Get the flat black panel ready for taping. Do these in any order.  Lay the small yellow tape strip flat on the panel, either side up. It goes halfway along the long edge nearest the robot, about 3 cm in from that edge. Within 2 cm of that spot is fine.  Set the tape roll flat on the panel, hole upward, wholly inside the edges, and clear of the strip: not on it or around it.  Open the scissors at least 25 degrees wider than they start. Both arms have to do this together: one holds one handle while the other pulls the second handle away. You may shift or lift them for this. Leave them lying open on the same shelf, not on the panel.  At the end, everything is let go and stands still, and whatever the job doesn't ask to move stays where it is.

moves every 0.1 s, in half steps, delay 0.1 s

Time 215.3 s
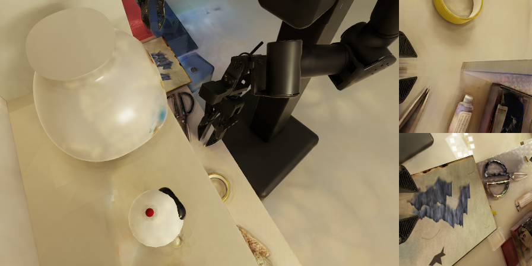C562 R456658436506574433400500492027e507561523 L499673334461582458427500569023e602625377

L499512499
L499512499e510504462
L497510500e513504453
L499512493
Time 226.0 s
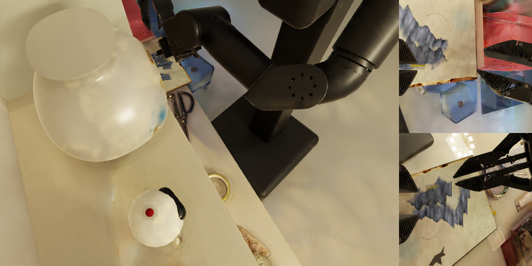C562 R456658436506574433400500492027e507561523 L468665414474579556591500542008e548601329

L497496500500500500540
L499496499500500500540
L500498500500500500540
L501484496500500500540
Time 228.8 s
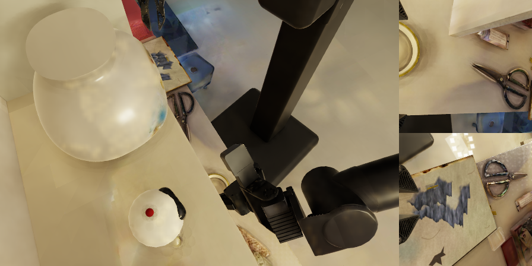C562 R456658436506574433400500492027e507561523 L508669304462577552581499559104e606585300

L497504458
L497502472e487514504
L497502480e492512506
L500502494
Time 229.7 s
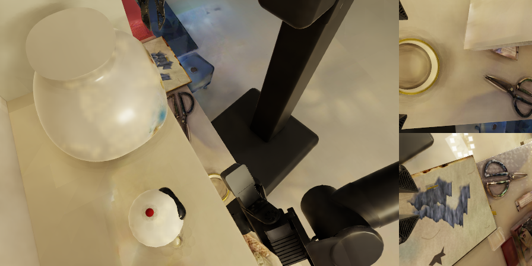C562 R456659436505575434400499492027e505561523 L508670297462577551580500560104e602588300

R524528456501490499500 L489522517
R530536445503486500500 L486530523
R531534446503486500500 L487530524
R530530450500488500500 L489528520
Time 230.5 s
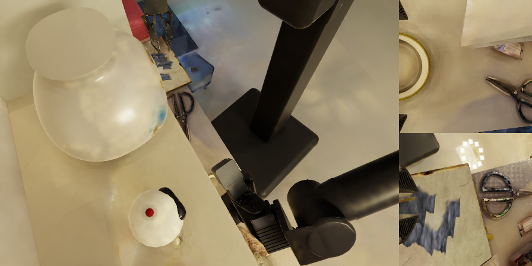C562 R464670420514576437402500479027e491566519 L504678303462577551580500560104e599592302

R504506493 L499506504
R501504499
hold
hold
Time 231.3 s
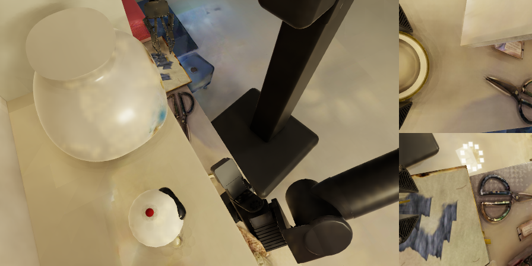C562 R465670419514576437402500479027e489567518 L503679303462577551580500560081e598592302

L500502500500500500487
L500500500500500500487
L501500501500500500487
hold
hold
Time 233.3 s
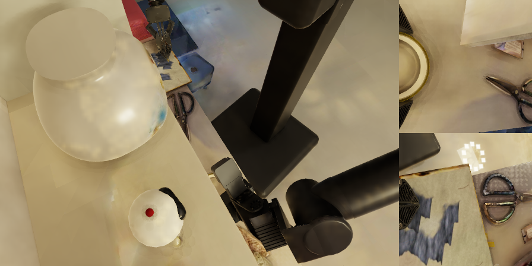C562 R465674418514577438402500478000e486568516 L503679303462577551580500560079e598592302

R503504500
R500500500
hold
hold
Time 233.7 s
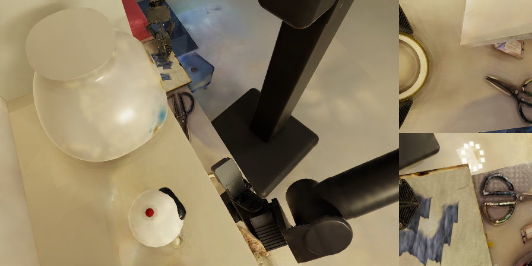C562 R465674417514577437402500478000e486568516 L503679303462577551580500560079e598592302

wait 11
R503500500
hold
R503502500
R503502500
R503504500
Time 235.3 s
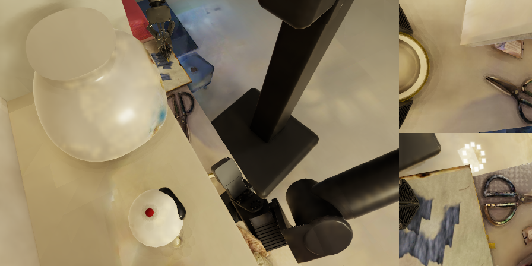C562 R466675418514577438402500478000e486568516 L503679303462577551580500560079e598592302

hold
R500504500
R500506500
R500500500
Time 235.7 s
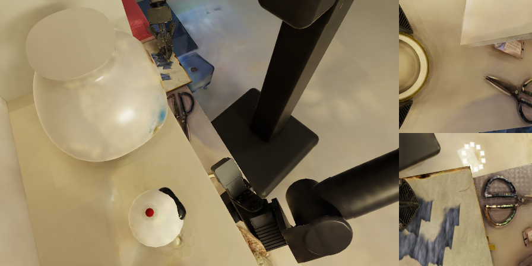C562 R466675417514577437402500478000e486569516 L503679303462577551580500560079e598592302

R500500500
hold
hold
hold
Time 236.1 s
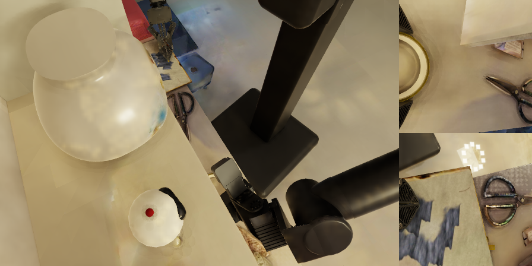C562 R466675418514577437402500478000e487568517 L503679303462577551580500560079e598592302

R500486500
R500472500
R486456520497504500500
R473450541496510499500
R466458554497514500500
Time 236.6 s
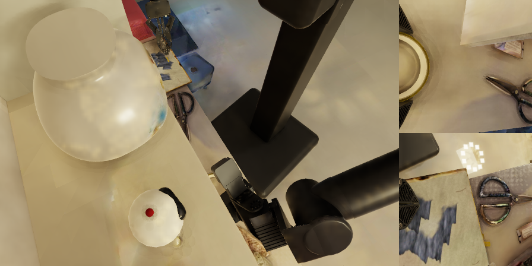C562 R464668422513576437402501481000e493566519 L503679303462577551580500560079e598592302

R468462555496512501500
R470468550497512500500
R470474547499512501500
R476478535499508501500
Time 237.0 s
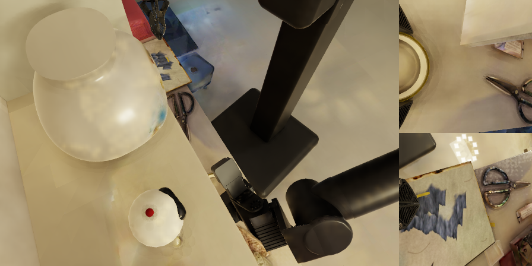C562 R459662430508575434401500488000e502562522 L503679303462577551580500560079e598592302

R480482528497506500500
R486486520
R489492514500504500500
R493494507
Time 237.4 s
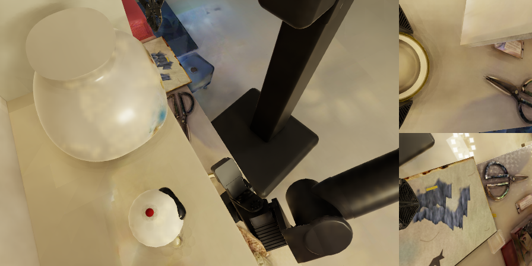C562 R456659436506574434400500491000e506561523 L503679303462577551580500560079e598592302

R497496503
hold
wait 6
L503486503
L504472507
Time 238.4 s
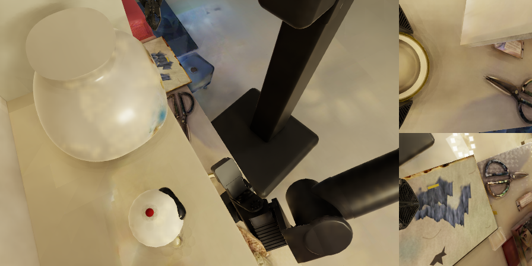C562 R456658436506574433400500492000e507561523 L504678304462577551580499560079e600591302

L506452523500502500490
L509438537499504501490
L507450572500506503490
L507470600
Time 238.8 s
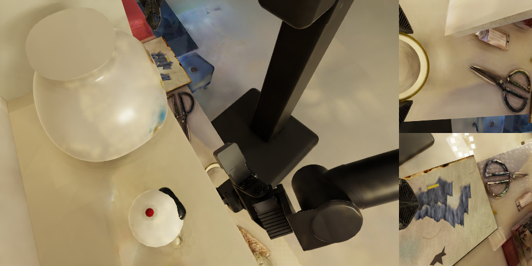C562 R456658436506574433400500492000e507561523 L505670310463577552581500559079e605588301

L496486620
L483492622500504500490
L465494620501506501490e479540518
L452494619501508501490e462552524
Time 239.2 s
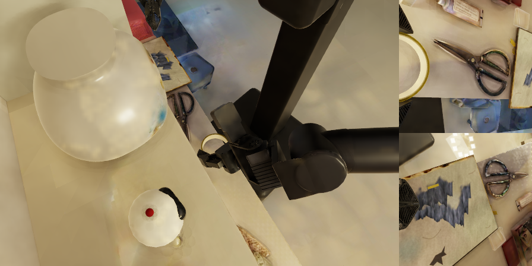C562 R456658436506574433400500492000e507561523 L502667334464578551582500557079e606590303

L444494619503506503490
L438492616503506503490
L438494613503506503490
L434492612501506504490
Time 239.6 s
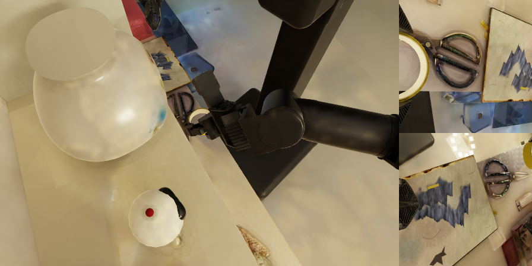C562 R456658436506574433400500492000e507561523 L493668354466577553583499555079e597598307

L435492610
L435492610e419546555
L436492606501506501490e421542559
L444494610504506501490
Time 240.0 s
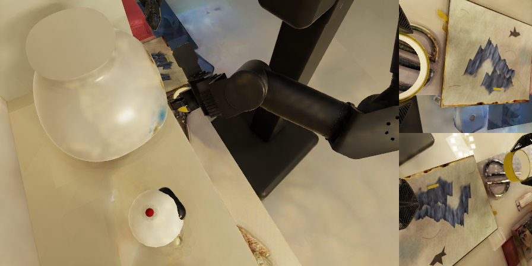C562 R456658436506574433400500492000e507561523 L479668377467577554585500553079e580607317

L446494599
L451496589501504501490
L455504576
L459510567
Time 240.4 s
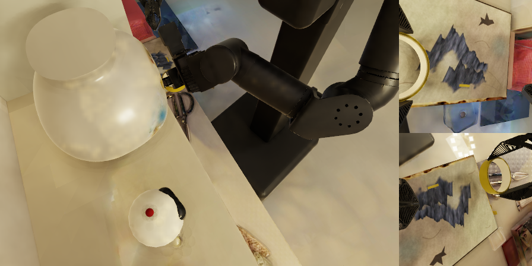C562 R456658436506574433400500492000e507561523 L470669394467577555586499552079e568611327

L469522551
L476528541
L483528528
L487524524
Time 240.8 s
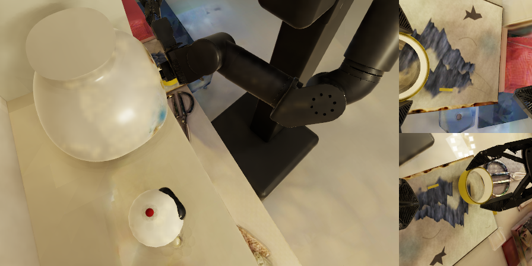C562 R456658436506574433400500492000e507561523 L465674402467577555586499551079e562613334

L489518517
L493510513
L496502507
L499502504
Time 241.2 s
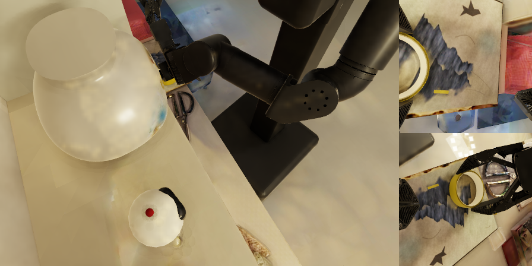C562 R456658436506574433400500492000e507561523 L463676404467577555586500551079e560613336

hold
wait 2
R500500500500500500526 L500502503500502500519
R500500500500500500526 L501500501500502500519
R500498500500500500521 L500498500500500500516
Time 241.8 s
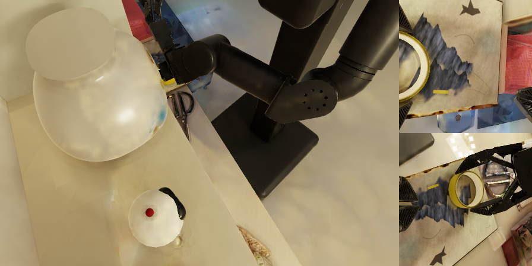C562 R456658436506574433400500492018e507561523 L464677405468577555586499551091e560613336

R500498500500500500508 L497494500500500500507
L500490494
L503482492
R503502486 L506468480
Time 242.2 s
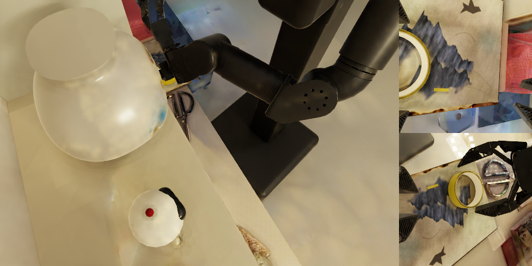C562 R456658436506574433400500492025e507561523 L464676405468577555586499551098e560613335

R506506472 L510458473e507484462
R511508441500502500500 L520454458499502501500e514478449
R515508419501504501500 L528456441494506503500
R524506397501502501500 L540472435493510499500
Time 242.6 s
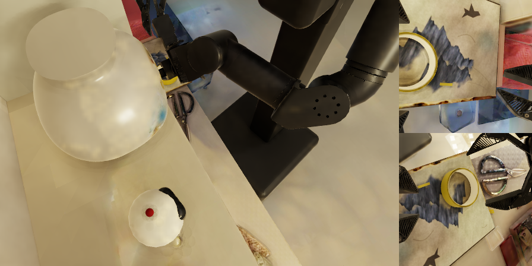C562 R457660427503575434400500495025e501563521 L469668398469577556587499549098e563610327

R527508383503502500500 L542484435492512497500
R527506380 L542494441490512499500
R527504383500500500500 L541496445492512500500
R521508394501502501500 L538498448493510499500
